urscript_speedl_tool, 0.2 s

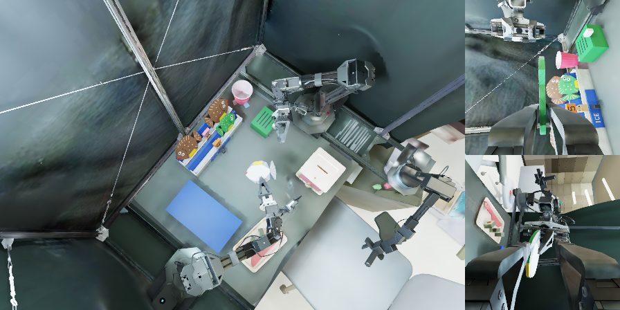R 186 1211 335, 10 9 -99, -2 -100 -10, 29. L 105 1241 185, -14 15 98, 8 99 -14, 6. Camera 1511, -1 97 22, 100 1 0

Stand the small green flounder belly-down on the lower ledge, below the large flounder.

speedl(in_tool([0.133, 0.022, -0.030, 0.22, -0.20, 0.05]), a=5) # right
rq_move(130) # right
speedl(in_tool([-0.093, 0.016, 0.001, -0.41, -0.15, -0.18]), a=5) # left
rq_move(255) # left
